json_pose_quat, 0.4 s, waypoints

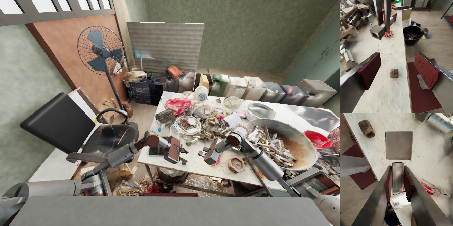R 397 -247 102, 14 22 -97, 83 -55 -1, 16. L 380 -105 137, -13 -75 -65, -99 17 1, 54. Base. Camera 62 0 863, 71 0 -70, 1 -100 0
{"right": {"position": [0.397, -0.247, 0.102], "rotation": [0.065, -0.874, -0.467, -0.114], "gripper": 0.016}, "left": {"position": [0.380, -0.105, 0.137], "rotation": [0.323, 0.586, -0.693, 0.267], "gripper": 0.054}, "base": [0.000, 0.000, 0.000]}

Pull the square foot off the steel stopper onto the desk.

{"right": {"position": [0.370, -0.218, 0.114], "rotation": [0.086, -0.756, -0.641, -0.100], "gripper": 0.000}, "left": {"position": [0.382, -0.153, 0.135], "gripper": 0.055}}
